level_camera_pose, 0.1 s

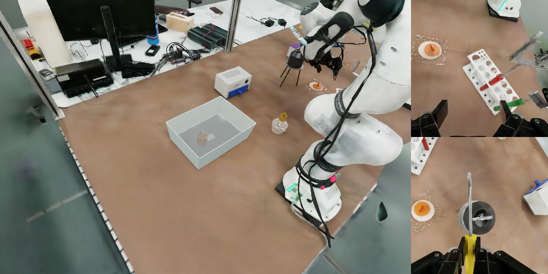R 606 489 1195, -22 94 -24, -97 -23 -3, 16. L 625 553 916, 64 77 6, 51 -35 -79, 78. Camera 788, 5 76 65, 100 -7 0
R651622549478594476403477497016 L656638479564577506551465421078

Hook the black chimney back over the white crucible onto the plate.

R660623543481592465402480501000 L656640479562578505552464422078
